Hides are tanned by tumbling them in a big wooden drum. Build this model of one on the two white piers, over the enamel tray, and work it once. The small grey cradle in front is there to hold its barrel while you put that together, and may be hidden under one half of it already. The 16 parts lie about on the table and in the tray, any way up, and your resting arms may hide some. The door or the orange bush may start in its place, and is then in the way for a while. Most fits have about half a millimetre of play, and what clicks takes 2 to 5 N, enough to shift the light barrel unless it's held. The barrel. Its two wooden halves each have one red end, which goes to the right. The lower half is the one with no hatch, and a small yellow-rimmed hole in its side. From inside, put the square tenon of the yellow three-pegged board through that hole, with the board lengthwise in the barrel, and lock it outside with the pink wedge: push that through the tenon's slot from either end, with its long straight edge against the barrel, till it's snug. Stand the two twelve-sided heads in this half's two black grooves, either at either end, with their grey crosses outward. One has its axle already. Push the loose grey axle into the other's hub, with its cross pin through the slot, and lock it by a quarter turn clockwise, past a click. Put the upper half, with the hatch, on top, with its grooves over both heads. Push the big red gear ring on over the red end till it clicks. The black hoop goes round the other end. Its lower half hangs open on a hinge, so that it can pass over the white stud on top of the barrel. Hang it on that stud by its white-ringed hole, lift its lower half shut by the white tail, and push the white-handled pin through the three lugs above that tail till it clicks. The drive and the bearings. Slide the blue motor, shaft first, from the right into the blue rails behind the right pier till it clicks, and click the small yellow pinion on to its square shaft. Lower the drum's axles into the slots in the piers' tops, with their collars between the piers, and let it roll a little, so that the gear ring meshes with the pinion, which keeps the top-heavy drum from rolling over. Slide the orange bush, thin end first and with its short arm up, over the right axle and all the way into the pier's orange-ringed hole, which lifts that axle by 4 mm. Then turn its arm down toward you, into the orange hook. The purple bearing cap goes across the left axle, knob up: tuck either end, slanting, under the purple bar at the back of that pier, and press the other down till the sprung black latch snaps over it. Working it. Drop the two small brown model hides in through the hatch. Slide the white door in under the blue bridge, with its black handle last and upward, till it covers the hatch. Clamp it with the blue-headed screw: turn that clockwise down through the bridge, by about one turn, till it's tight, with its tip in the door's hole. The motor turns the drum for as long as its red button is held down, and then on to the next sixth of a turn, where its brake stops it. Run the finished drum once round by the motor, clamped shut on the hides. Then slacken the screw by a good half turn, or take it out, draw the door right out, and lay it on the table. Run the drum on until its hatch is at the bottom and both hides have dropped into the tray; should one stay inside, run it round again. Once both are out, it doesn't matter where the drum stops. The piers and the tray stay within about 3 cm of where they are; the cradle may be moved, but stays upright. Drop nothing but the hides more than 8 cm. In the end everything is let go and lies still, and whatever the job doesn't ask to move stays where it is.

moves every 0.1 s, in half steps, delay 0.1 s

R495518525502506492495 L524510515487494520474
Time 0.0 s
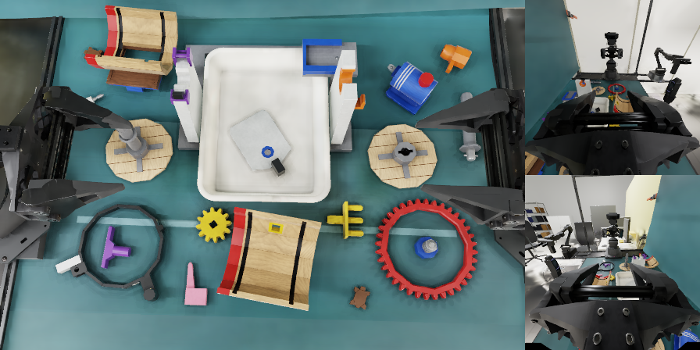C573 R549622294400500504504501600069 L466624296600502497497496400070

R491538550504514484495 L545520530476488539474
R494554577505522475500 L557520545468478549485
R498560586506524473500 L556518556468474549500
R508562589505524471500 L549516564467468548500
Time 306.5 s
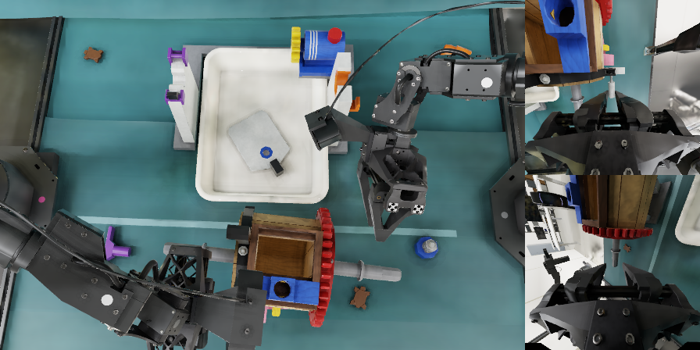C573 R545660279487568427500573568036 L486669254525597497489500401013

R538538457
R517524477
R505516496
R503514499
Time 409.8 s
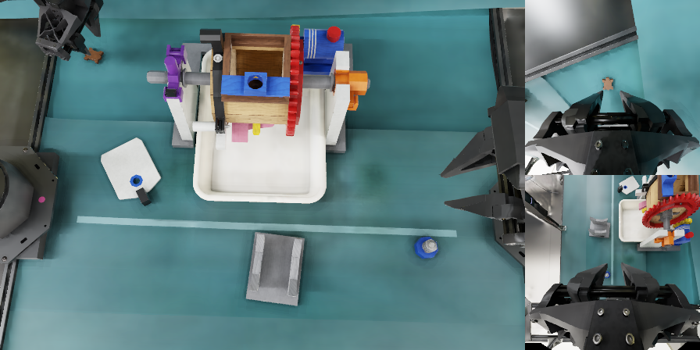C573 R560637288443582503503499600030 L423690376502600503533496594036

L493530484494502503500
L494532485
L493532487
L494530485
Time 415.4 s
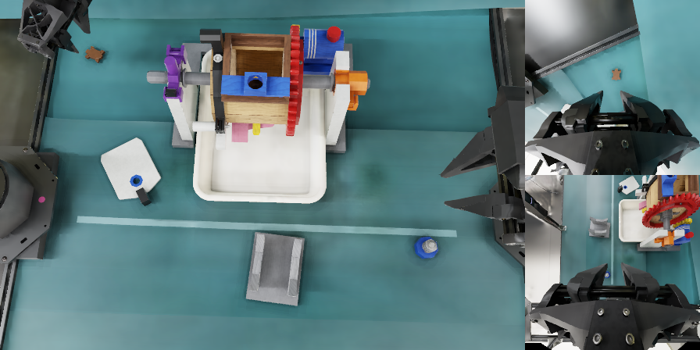C573 R560637288443582503503499600030 L423677368502600504539496592037

L494490458495560504500
L493510480495566504500
L493514487495566504500
L494514490496564503500
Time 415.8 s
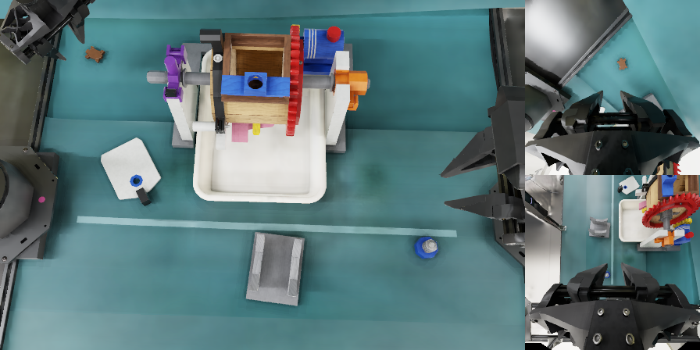C573 R560637288443582503503499600030 L423673362502600504570496572037

L496514491496564503500
L496516491496566503500
L496516491496566503500
L496516491496564503500
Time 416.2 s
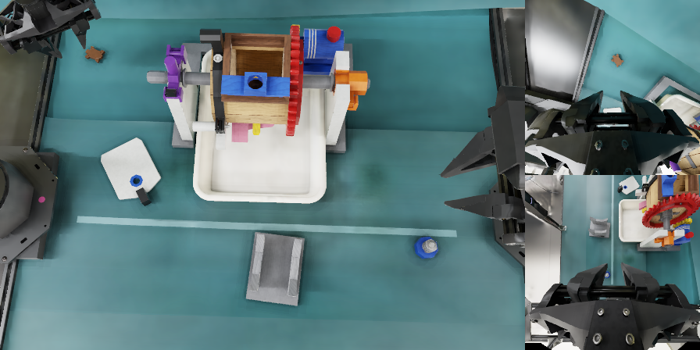C573 R560637288443582503503499600030 L422673362502600504593497536037

L496518491496564503500
L496518491496564503500
L496518491496564503500
L497518494495564502500
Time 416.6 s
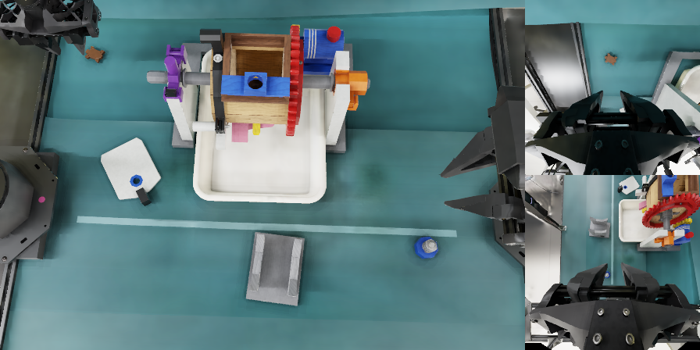C573 R560637288443582503503499600030 L422673362502600504600498495037

L497518494494564503500
L497518494496564503500
L496516495496564503500
L496516495496564503500
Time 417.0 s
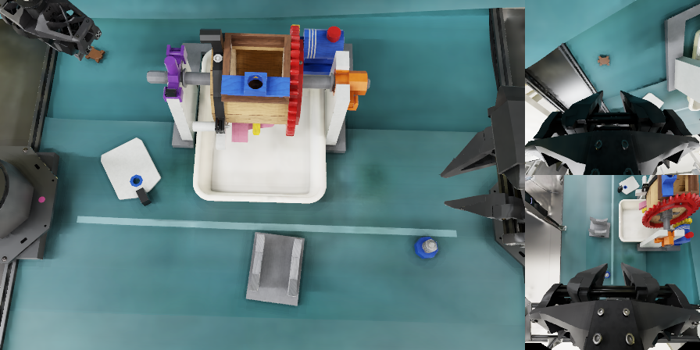C573 R560637288443582503503499600030 L422674362502600503589500454037

L495516493496564503500
L497516494496564503500
L495516493496562503500
L495518493496564503500
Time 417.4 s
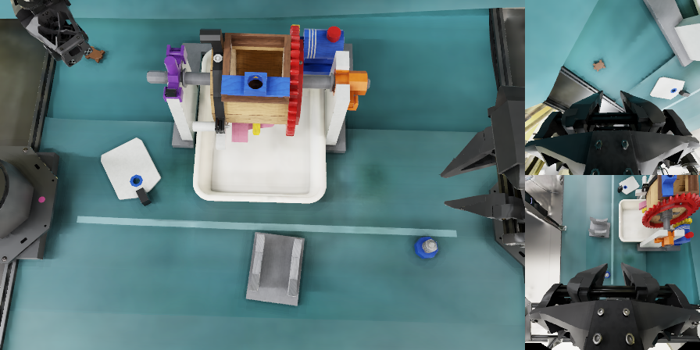C573 R560637288443582503503499600030 L422675362502600503562501421037

L497518494495564502500
L498516492495564502500
L496518491496564503500
L497516494496564503500
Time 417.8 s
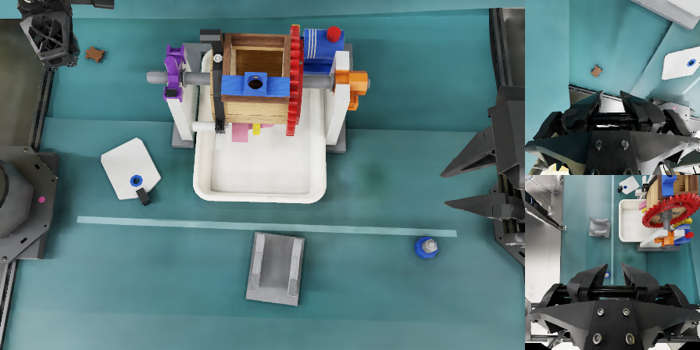C573 R560637288443582503503499600030 L422675362501600502524502403037

L495516493496562503500
L497518494495564502500
L498520495495564502500
L500548525495550502500
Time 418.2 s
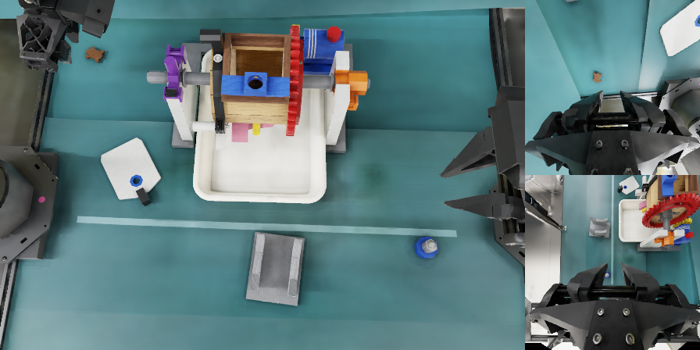C573 R560637288443582503503499600030 L422676362501600502481502402037

L501572556496536500500
L499580568498518499500
L497574567
L498550540
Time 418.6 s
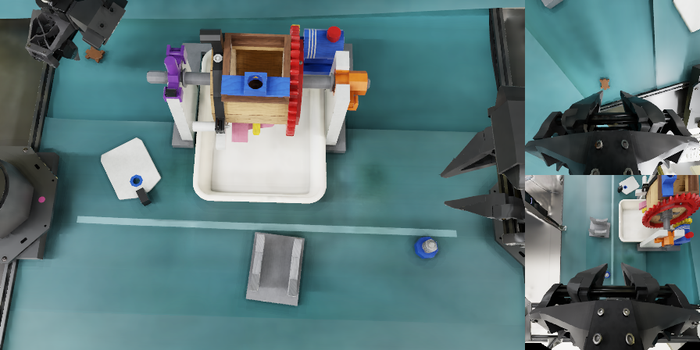C573 R560637288443582503503499600030 L423687371500600501460501408037

L499526518
L498510504
L498506499
L498506499
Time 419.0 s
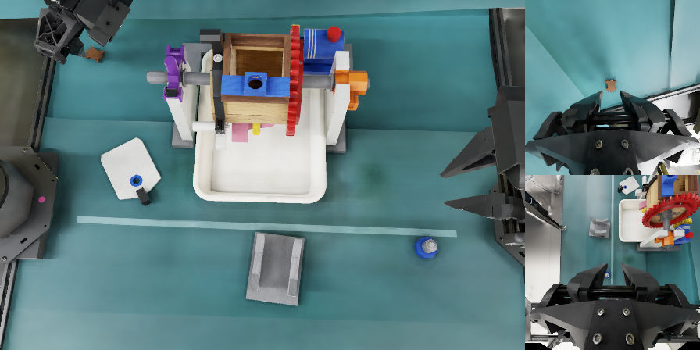C573 R560637288443582503503499600030 L423691374500600501460501408037

L498504499
hold
hold
hold
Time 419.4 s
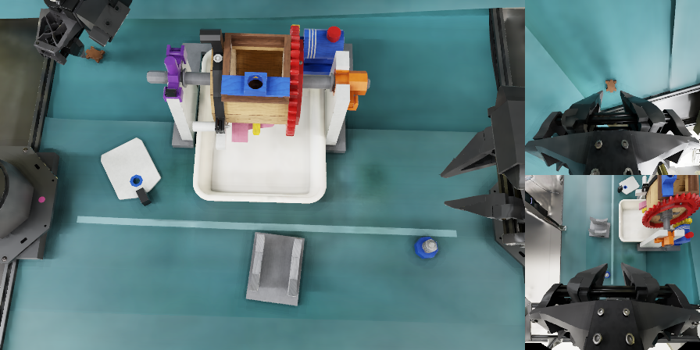C573 R560637288443582503503499600030 L422691374501600500461501408037

hold
L500512500
L500518500
L500520500
L499520497
L498520495
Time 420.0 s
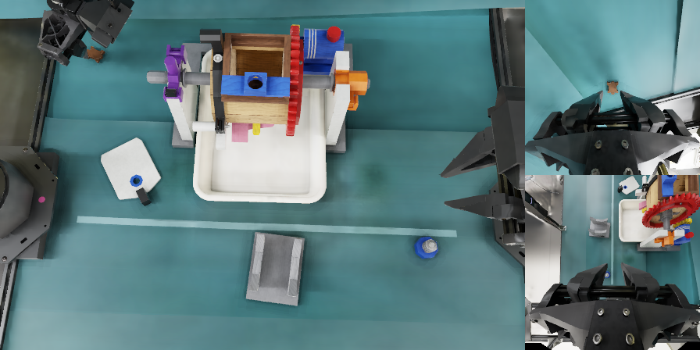C573 R560637288443582503503499600030 L423693375501600501461501408037

L497520494
L498520492
L496518491
L495514488
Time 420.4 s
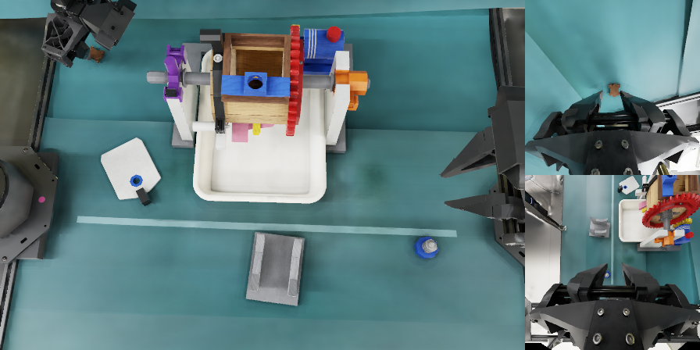C573 R560637288443582503503499600030 L423696376501600502461502408037

L495510488
L497506489
L497506489
L497506489
L497506489
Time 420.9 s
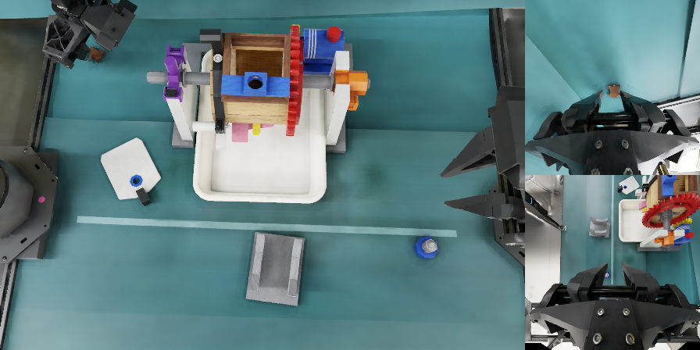C573 R560637288443582503503499600030 L423697376501600502461502408037

L498504492
L498502495
L499502497499500502472
L499500497499500502472
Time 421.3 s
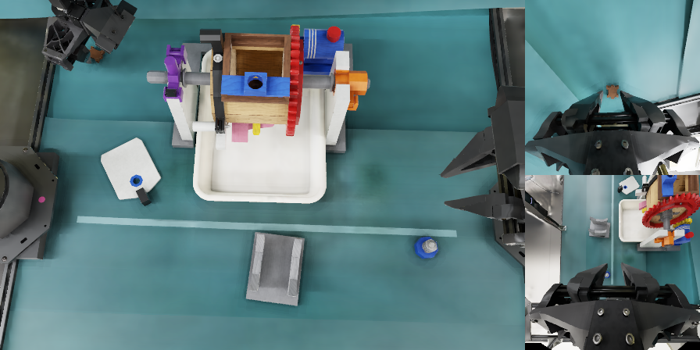C573 R560637288443582503503499600030 L423697375501600501461501408031

L500500500500500500483
L501500498500500500491
L500500500500500500491
L500500500500500500491
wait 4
L489480483
L480460466
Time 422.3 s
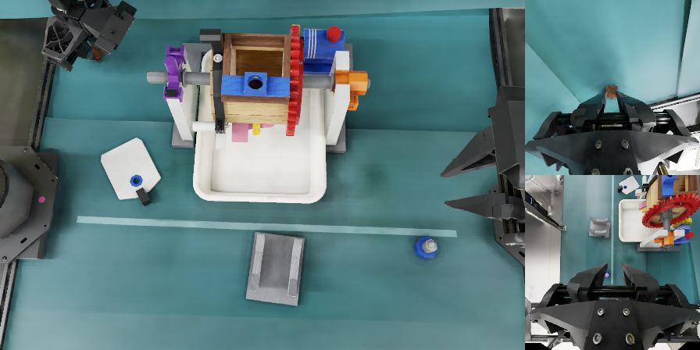C573 R560637288443582503503499600030 L422697374501600500461500408018

L509430443
L543414430
L580404446502510501490
L600402468502522501490
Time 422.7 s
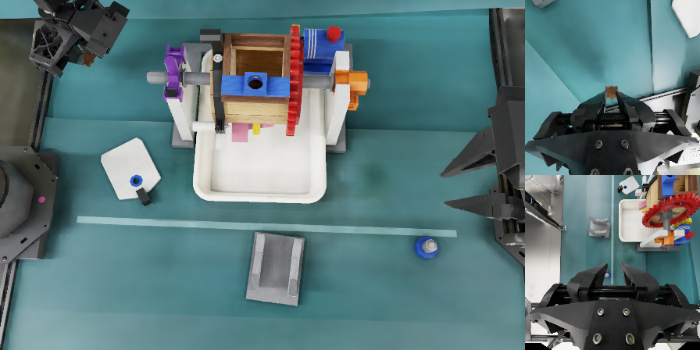C573 R560637288443582503503499600030 L425686365500600500462500408018

L607396500503528499490
L612388521505532498490
L612386521504532500490
L613386510504534500490
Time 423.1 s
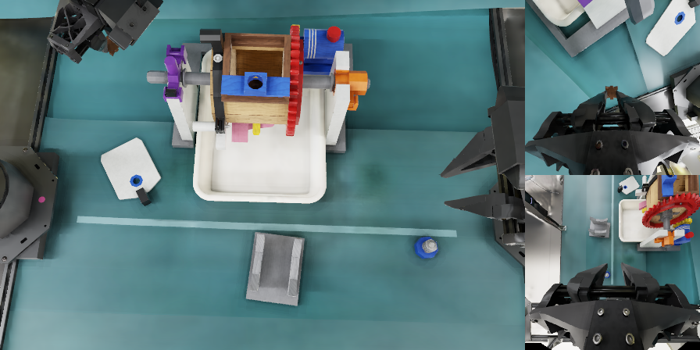C573 R560637288443582503503499600030 L442670363499600500447499415018

L609384496504536500490
L606380486504536500490
L601378474503536499490
L596376462504536497490
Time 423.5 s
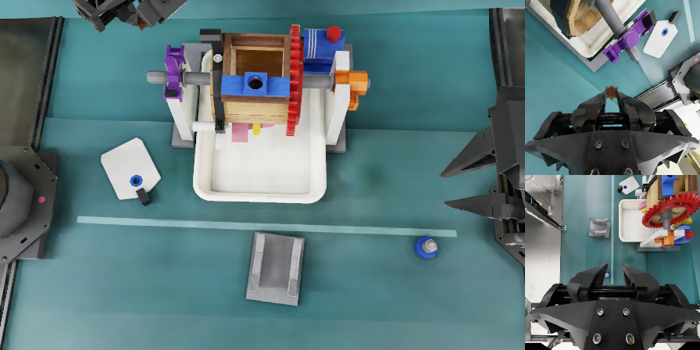C573 R560637288443582503503499600030 L460651362497600501431499427018

L588376448504536497490
L579374439504536497490
L572396439505548498490
L568418444505558498490
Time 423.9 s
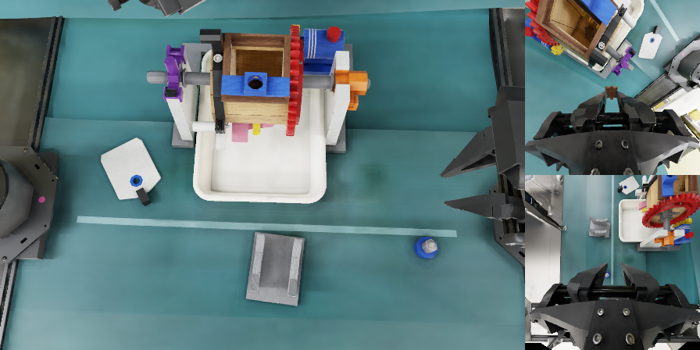C573 R560637288443582503503499600030 L474632353497600502417498444018

L561446456505564498490
L555462462505566498490
L564484467506564497490
L576498466506562497490
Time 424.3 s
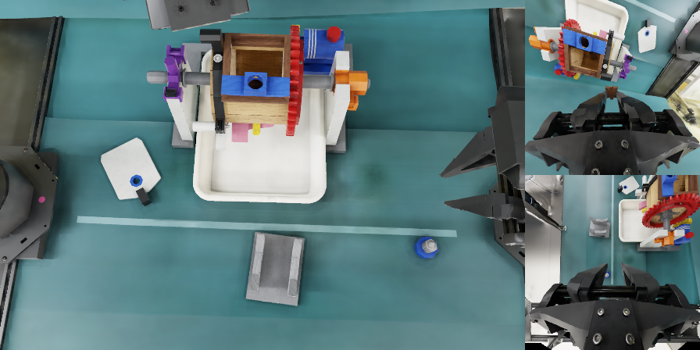C573 R560637288443582503503499600030 L484626345497600505402498481018

L590536474505540498490
L598566483504520497490
L572578494503508495490
L542574498503504495490
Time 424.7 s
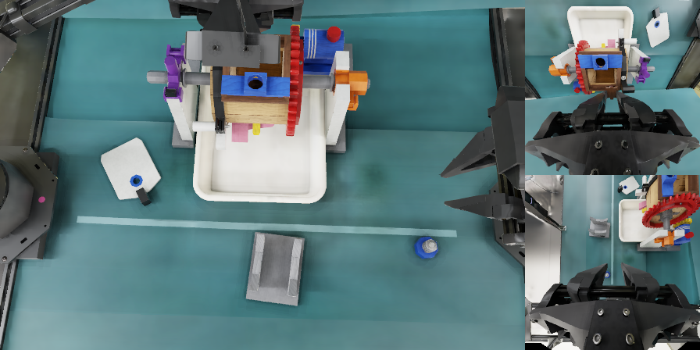C573 R560637288443582503503499600030 L499636341497600507400497503018

L517540498
L506512497
L503494495
L503490495
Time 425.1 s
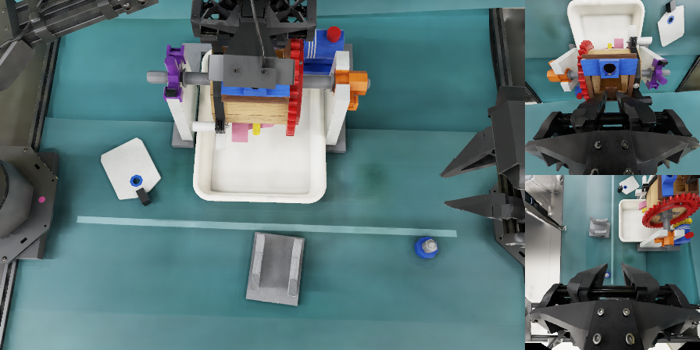C573 R560637288443582503503499600030 L502644342498600508400498504018

L503488495
L502488496
L502490496
L501490498
L502490501
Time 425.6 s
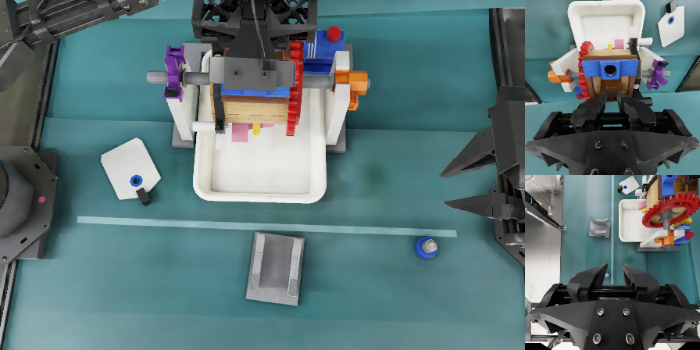C573 R560637288443582503503499600030 L502644341498600508400498504018

L502490501
L500492500
L500492500
L500494500
L500496500
hold
L500498500500500500514
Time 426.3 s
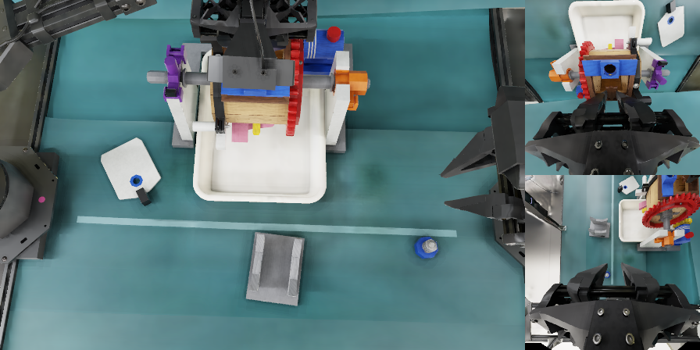C573 R560637288443582503503499600030 L502643341499600508400498504018

L500500500500500500514
L502500501500500500510
hold
hold
